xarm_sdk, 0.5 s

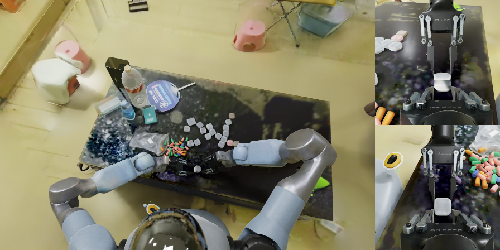R 363 -105 28, -1 62 -79, 100 1 0, 34. L 363 -70 10, 0 -82 -57, -100 1 0, 35. Camera 71 -37 1253, 41 -1 -91, -3 -100 -1
right.set_servo_cartesian([362.8, -104.6, 27.9, -179.9, -38.2, 90.5])
right.set_gripper_position(280)
left.set_servo_cartesian([362.7, -70.4, 10.0, -179.9, -55.0, -90.5])
left.set_gripper_position(287)

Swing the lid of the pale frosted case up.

right.set_servo_cartesian([363.3, -112.4, 25.0, -179.5, -59.3, 89.5])
right.set_gripper_position(183)
left.set_servo_cartesian([362.7, -70.5, 10.0, -179.7, -55.0, -90.6])
left.set_gripper_position(271)
